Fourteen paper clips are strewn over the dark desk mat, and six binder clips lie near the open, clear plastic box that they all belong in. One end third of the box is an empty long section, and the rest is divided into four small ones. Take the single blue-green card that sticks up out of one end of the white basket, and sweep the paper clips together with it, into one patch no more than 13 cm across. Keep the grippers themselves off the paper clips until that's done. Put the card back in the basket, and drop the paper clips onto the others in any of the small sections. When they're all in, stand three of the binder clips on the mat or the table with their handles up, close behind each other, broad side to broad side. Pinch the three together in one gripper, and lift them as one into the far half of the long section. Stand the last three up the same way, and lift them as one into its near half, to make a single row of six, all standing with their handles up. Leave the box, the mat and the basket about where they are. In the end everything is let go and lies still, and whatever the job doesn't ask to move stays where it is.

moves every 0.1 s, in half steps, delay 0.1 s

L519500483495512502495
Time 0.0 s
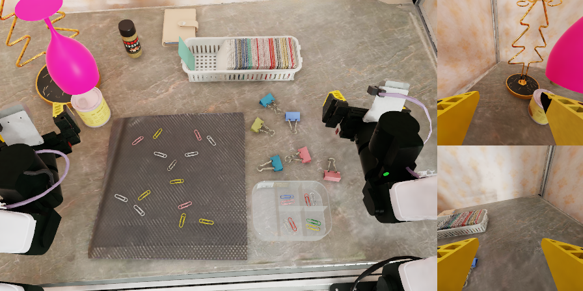C563 R568648350505530595599511491093 L410643339459514590591496542094

L539502465490524502495
L553500450485534504492
L563500450483540503495
L573506457480542506493
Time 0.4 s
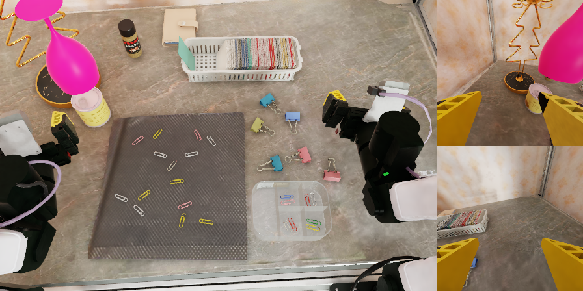C563 R568648350505530595599511491093 L413641333466515593594496535086

L580518462476540509495
L608524478474540508493
L630524491474540508500
L646520505477540507494
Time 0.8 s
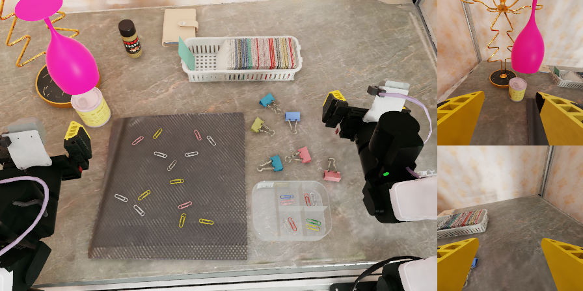C563 R568648350505530595599511491093 L432641327492522597600499509076

L644494519485532504500
L632480534491526500494
L624474541493524497500
L604474560495514496495
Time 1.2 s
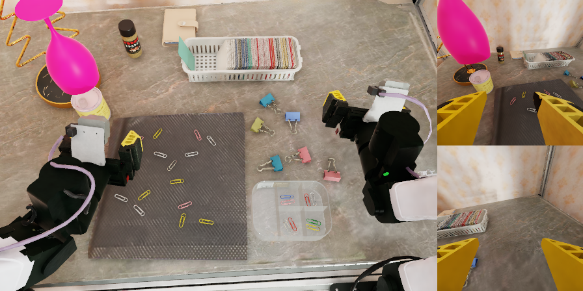C563 R568648350505530595599511491093 L455642330512532594599503486070

L596474574495510496500
L582478594498496495500
L574480606500488496500
L554482625503478495500
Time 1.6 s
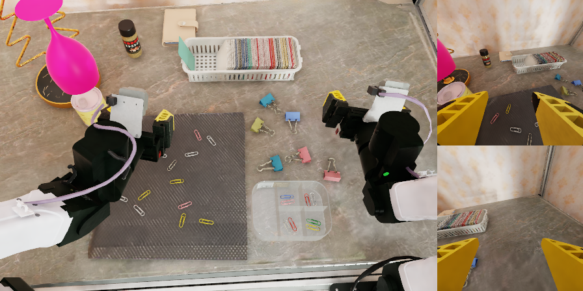C563 R568648350505530595599511491093 L467641342515536592599502484067

L532482639504468497500
L521478647504466495500
L515478651506466496500
L500484604504474497500
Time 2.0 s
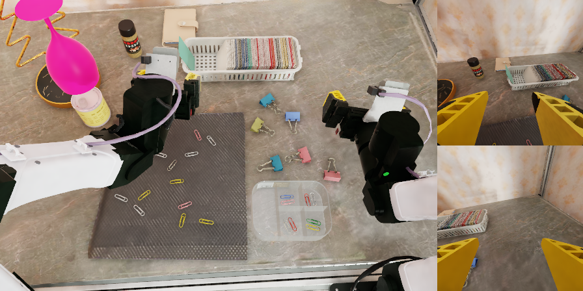C563 R568648350505530595599511491093 L478639366505534594600500494067

L488492554500482500500
L482498516499488502500
L486494511500490500500
L488490512503490499500
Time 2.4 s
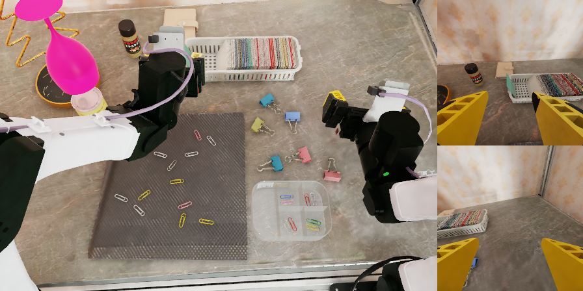C563 R568648350505530595599511491093 L478640372501535594600501498067

L488488512503490499500
L490488513503492499500
L493492510
L496500505
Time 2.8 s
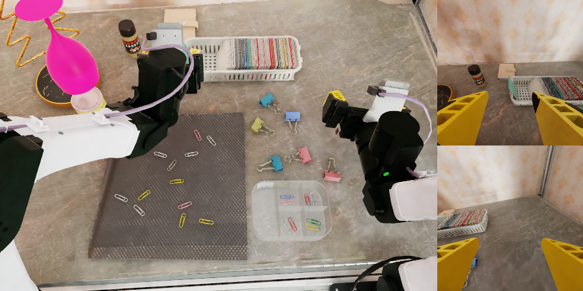C563 R568648350505530595599511491093 L477638373498534594600500502067

L497506501
L500506500
hold
hold
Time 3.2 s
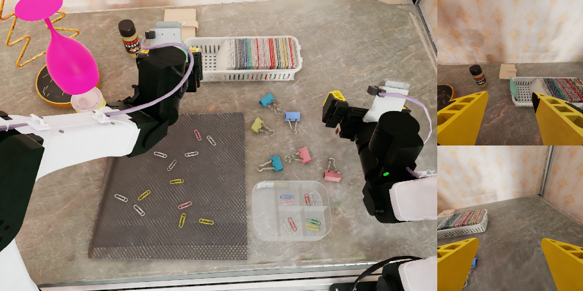C563 R568648350505530595599511491093 L477639373497534594600500503067

hold
hold
L502518514505500480485
L503538526508498460485
L504556537511498443477
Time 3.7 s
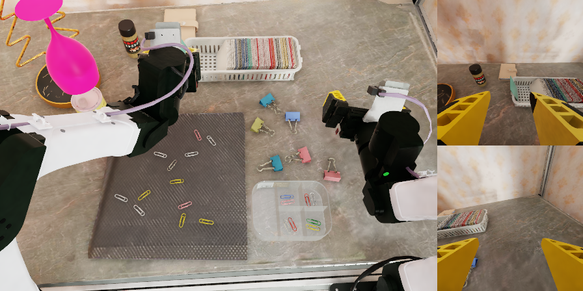C563 R568648350505530595599511491093 L476642375496534594600496505053

L510558540515502436484
L518542537515504445487
L521524536513506458495
L527502537514506471500
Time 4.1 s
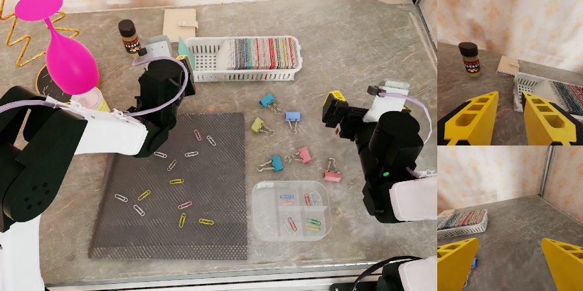C563 R568648350505530595599511491093 L474655380499534594597476510034

L529486542515508478500
L527484541514508484500
L522494537510508489500
L519500531508508493500
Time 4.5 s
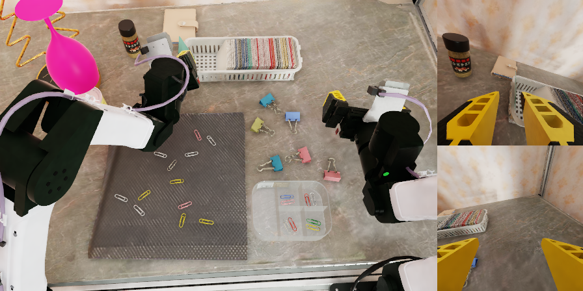C563 R568648350505530595599511491093 L476656386501531595594468509033

L519502526505508494500
L519498516504508495500
L518492509504508495500
L516490503504508495500
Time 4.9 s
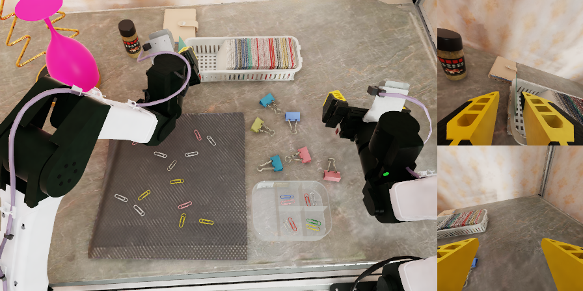C563 R568648350505530595599511491093 L476658390501530596594467509033

L515492501504508495500
L515492501504508495500
L513492501504506497500
L508494502504504497500
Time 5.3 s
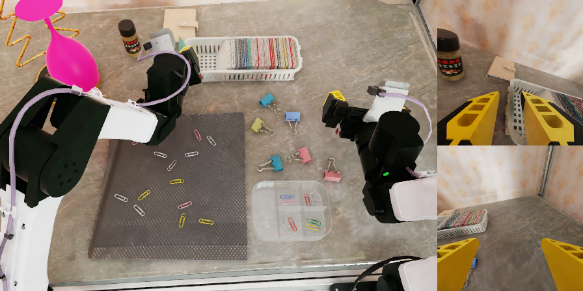C563 R568648350505530595599511491093 L477658390503529596594466507033

L506496501
L504496500
hold
hold
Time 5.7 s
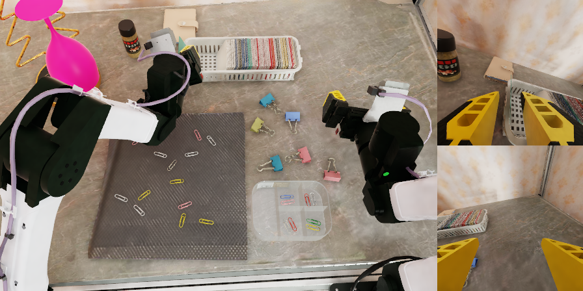C563 R568648350505530595599511491093 L478657390505528596594465506033

hold
hold
L500500500500500500468
L500500500500500500468
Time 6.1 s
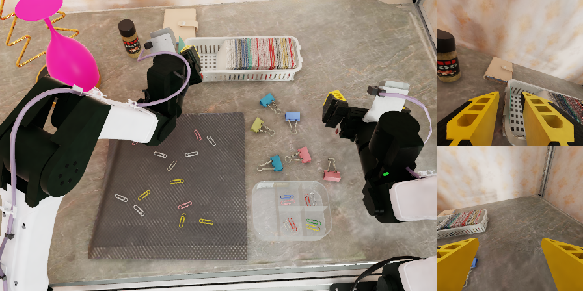C563 R568648350505530595599511491093 L478657390505528596594465506023

L500500500500500500487
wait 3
L501482498
L501462498499500502500
L500440496496500503500
L498416495
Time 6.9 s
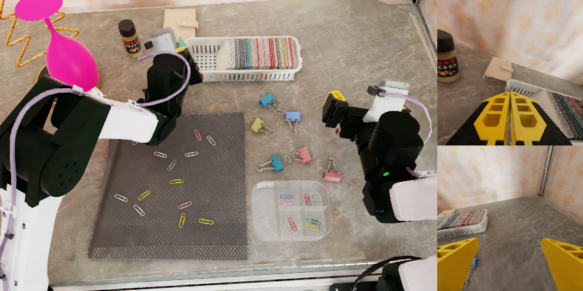C563 R568648350505530595599511491093 L478657390505528596594465505001

L496392494496500503500
L496376494496500503500
L498392472485504513500
L496418447474508523500
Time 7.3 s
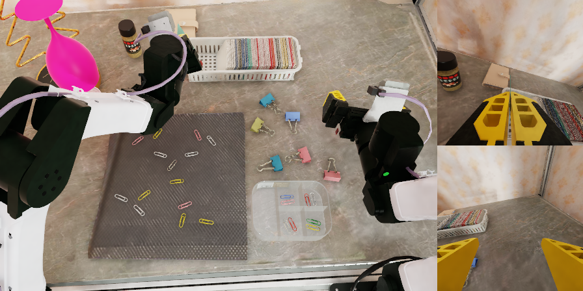C563 R568648350505530595599511491093 L478645390505530595594466506001

L491454412458514538500
L488480388447518548500
L492500368438524557500
L489516354430526560500
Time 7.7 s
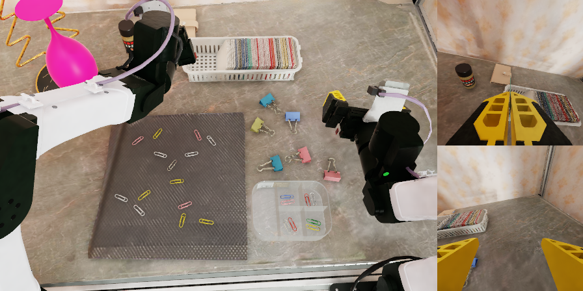C563 R568648350505530595599511491093 L477635382503544590598479507001

L481520343423526555500
L471516336421524547500
L466510327417520536500
L465506322417518527500
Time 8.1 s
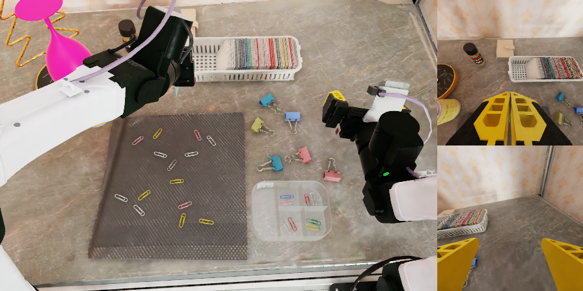C563 R568648350505530595599511491093 L477636364501571570600500498001

L469504317414516519500
L470504311411514515500
L470498311410512513500
L471496309410510513500
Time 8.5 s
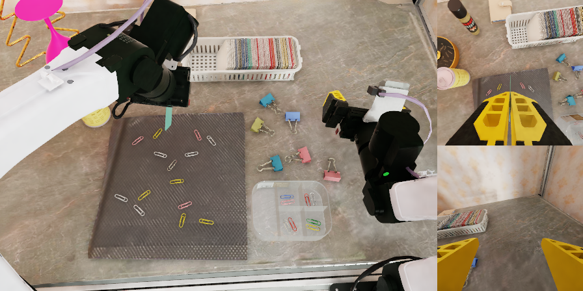C563 R568648350505530595599511491093 L477636342500593537599505487001

L474500326418510514500
L477506343424510515500
L477510381442508515500
L475510413458504513500
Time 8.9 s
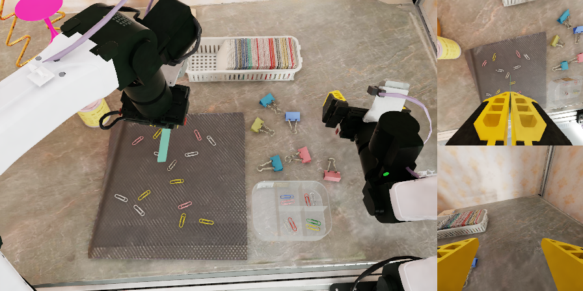C563 R568648350505530595599511491093 L477634328501599513598502482001

L474506437473502511500
L477502450480502510500
L479500455481502511500
L478500457482502509500
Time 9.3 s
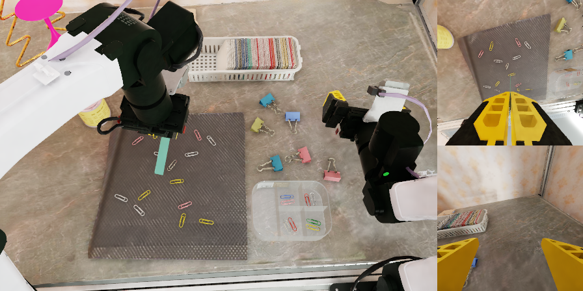C563 R568648350505530595599511491093 L476635323499600504598502481001

L479500459484500510500
L483500470488500507500
L486500478490500506500
L489498486494500504500
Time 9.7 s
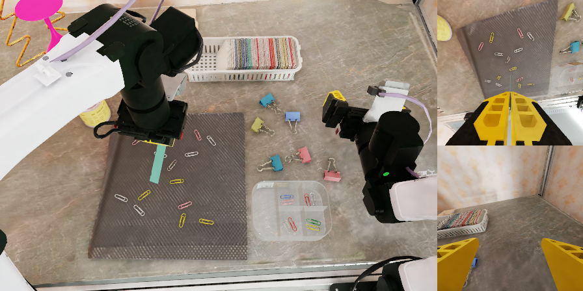C563 R568648350505530595599511491093 L475635320496600499598503480001

L494498493
hold
hold
hold
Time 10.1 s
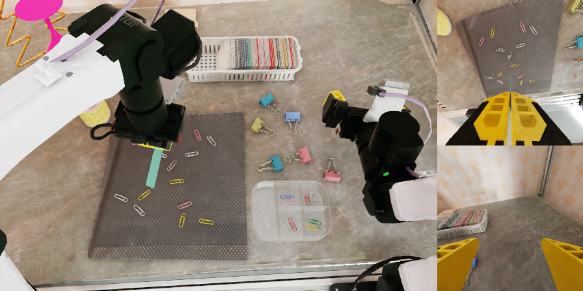C563 R568648350505530595599511491093 L474635318495600496598504480001

hold
L518514522502536505500
L534530540503574512500
L548544558502608519500
L547558564501626525500
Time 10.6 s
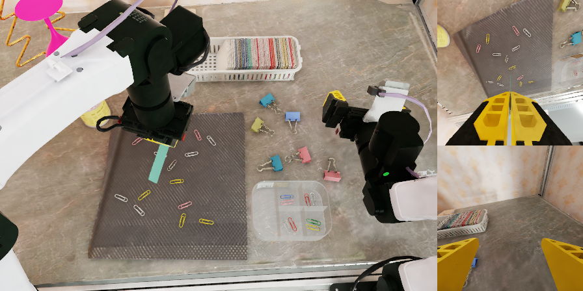C563 R568648350505530595599511491093 L478636321494600498593505464001

L541556568502634528500
L537550571504638529500
L537548571504638529500
L538550569503636530500
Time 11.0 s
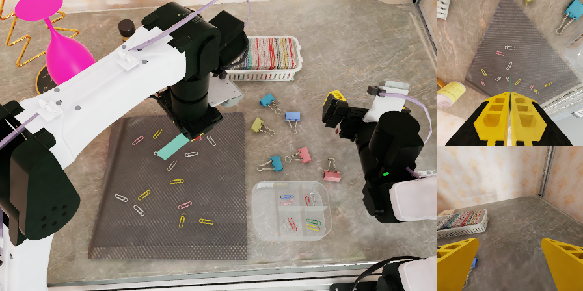C563 R568648350505530595599511491093 L487644330487599505555512417001

L541554568503632530500
L544556567503630530500
L539558558503616526500
L536562555505602522500
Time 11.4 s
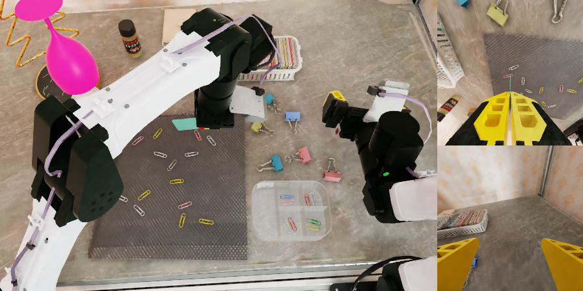C563 R568648350505530595599511491093 L496653340484597517490516402001

L521566536506570516500
L513568528508544511500
L502566514506524510500
L497556505505514509500
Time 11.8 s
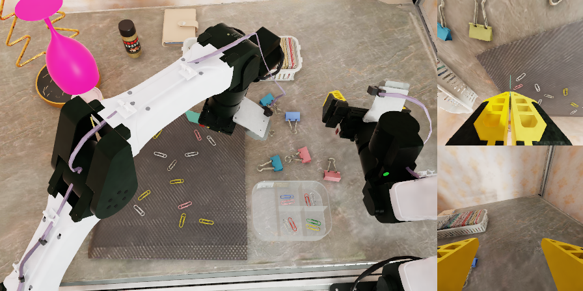C563 R568648350505530595599511491093 L497662342483597520464512408001

L499532511507510503500
L500518513507508503500
L499514513506506501500
L500512513506506501500
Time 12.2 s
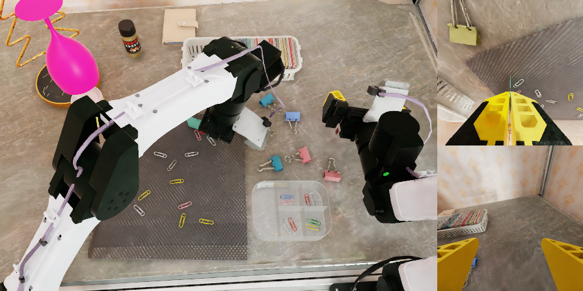C563 R568648350505530595599511491093 L497664342482596520462512408001

L498512514506506501500
L499512513504506500500
L499512513504504500500
L501512512
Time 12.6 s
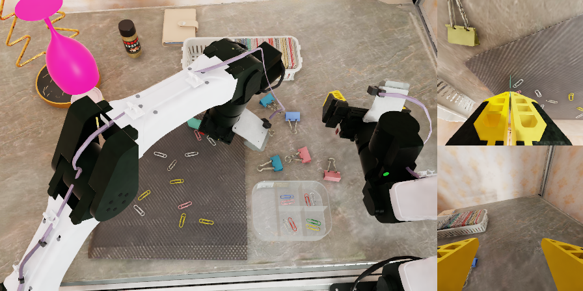C563 R568648350505530595599511491093 L497665341482596521460512409001

L504510511
L499510502
L494508493
L492508485
L491508481
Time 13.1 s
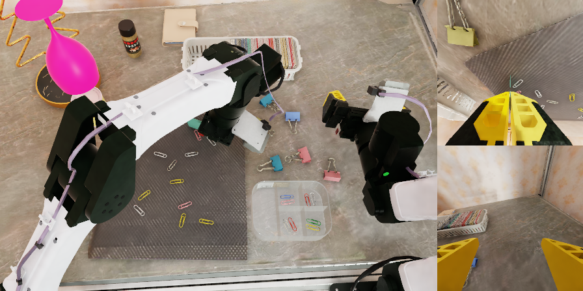C563 R568648350505530595599511491093 L497665341483596523459515410001

L486508473
L480508468499500502500
L477510460
L471510453493498506500
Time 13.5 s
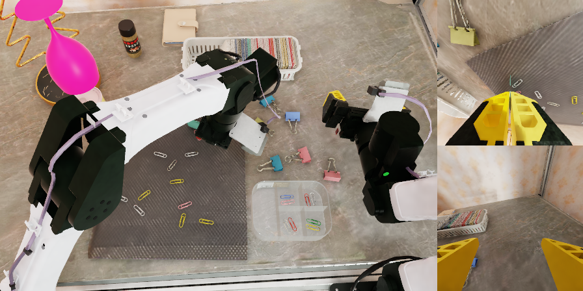C563 R568648350505530595599511491093 L496665340486595529458521412001

L471510449490496506500
L468508445488494507500
L466508442488494507500
L466508440486494507500
